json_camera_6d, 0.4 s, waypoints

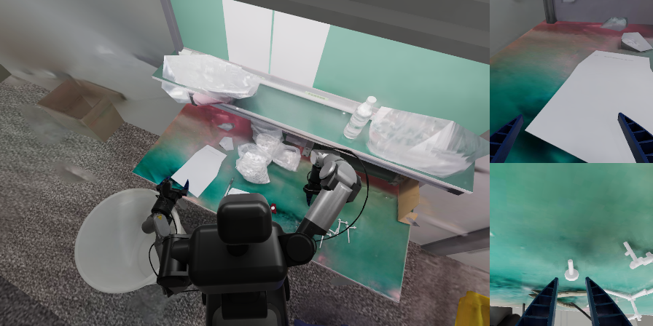R 355 220 1239, -4 85 52, 99 9 -6, 29. L -363 93 1284, 19 -68 71, 98 17 -11, 102. Camera 1233, -2 -48 -88
{"right": {"position": [0.355, 0.220, 1.239], "rotation": [0.100, -0.518, 0.850, 0.994, 0.087, -0.064], "gripper": 0.029}, "left": {"position": [-0.363, 0.093, 1.284], "rotation": [0.046, -0.713, -0.700, 0.980, 0.168, -0.107], "gripper": 0.102}}

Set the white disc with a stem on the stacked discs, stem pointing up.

{"right": {"position": [0.354, 0.232, 1.257], "rotation": [0.046, -0.517, 0.854, 0.999, 0.035, -0.032], "gripper": 0.030}, "left": {"position": [-0.363, 0.093, 1.284], "rotation": [0.046, -0.713, -0.700, 0.980, 0.168, -0.107], "gripper": 0.102}}
